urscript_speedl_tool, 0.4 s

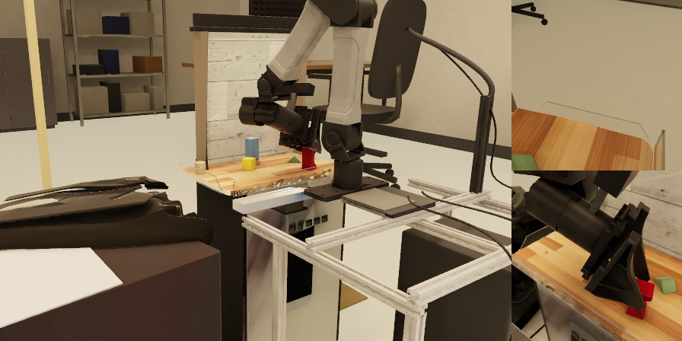R 142 269 1259, 61 37 70, 77 -6 -64, 56. Camera 324, 0 25 97, 100 -1 0

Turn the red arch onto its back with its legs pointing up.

speedl(in_tool([0.041, -0.005, -0.040, 0.16, -0.99, 0.00]), a=5)
rq_move(65)
